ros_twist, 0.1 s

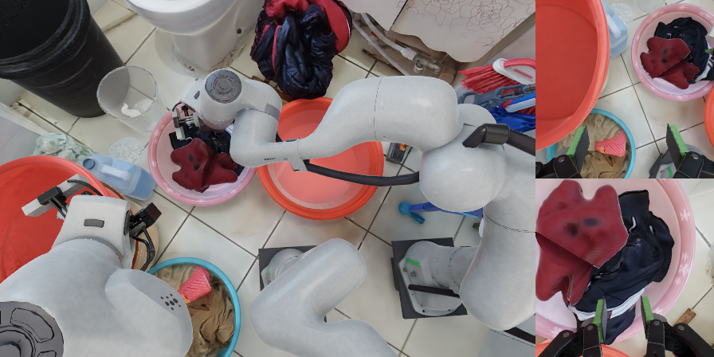R 448 439 252, 15 22 -96, 96 20 20, 42. L 141 561 525, 31 21 -93, 57 -82 0, 88. Camera 102 307 1069, 22 -3 -98, -6 -100 2

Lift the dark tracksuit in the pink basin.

right_twist: {linear: {x: 0.006, y: 0.005, z: -0.027}, angular: {x: 0.00, y: 0.00, z: 0.00}}
right_gripper: {position: 0.042}
left_twist: {linear: {x: 0.000, y: 0.000, z: 0.000}, angular: {x: 0.00, y: 0.00, z: 0.00}}
left_gripper: {position: 0.088}
